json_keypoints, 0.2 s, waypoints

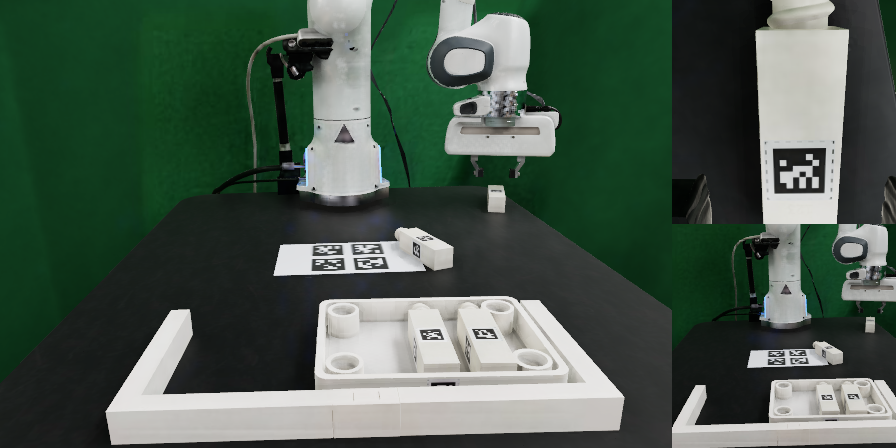R 50 295 67, 0 0 -100, 34 94 0, 49. Camera 1021 -97 274, -95 7 -29, 9 100 -2
{"arm": {"points": [49.6, 294.9, 187.3, 37.7, 262.3, 67.3, 61.4, 327.5, 67.3]}}

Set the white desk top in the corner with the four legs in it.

{"arm": {"points": [51.9, 296.7, 171.3, 39.7, 263.6, 51.3, 63.7, 329.9, 51.2]}}
